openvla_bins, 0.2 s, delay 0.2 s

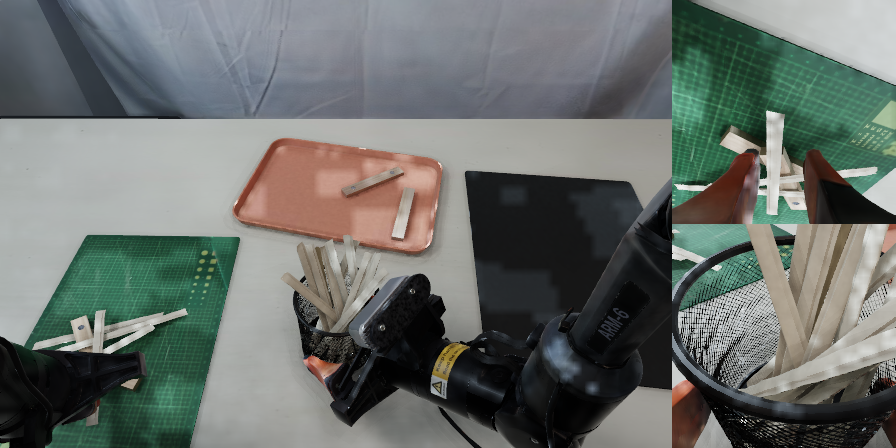R 10 121 506, -68 -9 73, 64 -55 54, 87. L -247 166 427, -11 42 90, -95 23 -22, 21. Camera 483, -1 -70 -72

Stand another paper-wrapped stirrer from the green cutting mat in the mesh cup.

128 128 128 128 128 128 200 127 130 132 128 128 128 55
